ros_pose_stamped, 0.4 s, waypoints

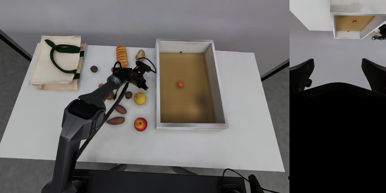R 107 -295 328, 90 4 -43, -5 100 -1, 99. L 525 87 14, 30 -28 -91, 67 74 -1, 22. Camera 160 47 758, 35 2 -94, 6 -100 0
right_pose: {position: {x: 0.1073, y: -0.2946, z: 0.3277}, orientation: {x: -0.026, y: 0.844, z: 0.009, w: 0.536}}
right_gripper: {position: 0.0994}
left_pose: {position: {x: 0.5254, y: 0.0870, z: 0.0135}, orientation: {x: 0.351, y: 0.912, z: -0.080, w: 0.196}}
left_gripper: {position: 0.0224}

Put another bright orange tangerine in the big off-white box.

right_pose: {position: {x: 0.1073, y: -0.2946, z: 0.3277}, orientation: {x: -0.026, y: 0.844, z: 0.008, w: 0.536}}
left_pose: {position: {x: 0.5235, y: 0.0653, z: 0.1183}, orientation: {x: 0.351, y: 0.907, z: -0.097, w: 0.213}}
left_gripper: {position: 0.0194}
